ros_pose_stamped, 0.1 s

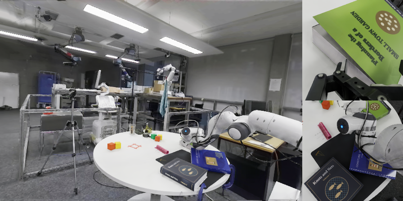R 824 -325 52, 32 -77 -55, -79 -53 29, 87. Camera 68 939 549, 73 -67 -7, -67 -74 8
pose: {position: {x: 0.8238, y: -0.3250, z: 0.0516}, orientation: {x: 0.806, y: -0.352, z: 0.343, w: 0.330}}
gripper: {position: 0.0873}

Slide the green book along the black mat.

pose: {position: {x: 0.8254, y: -0.3381, z: 0.0518}, orientation: {x: 0.811, y: -0.350, z: 0.337, w: 0.327}}
